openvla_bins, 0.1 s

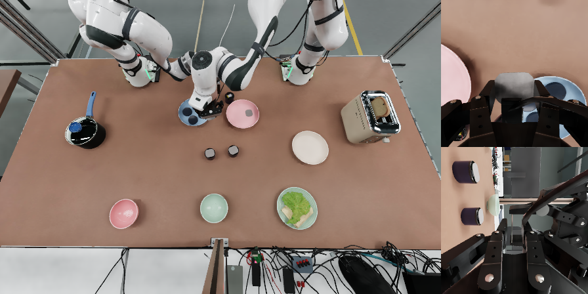R -53 -175 888, 24 91 -33, -2 -33 -94, 24. L -52 -162 880, 2 34 94, -97 22 -6, 49. Camera 940, -1 -33 -94

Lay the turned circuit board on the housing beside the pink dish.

126 121 131 129 130 128 70 128 128 128 128 128 128 108
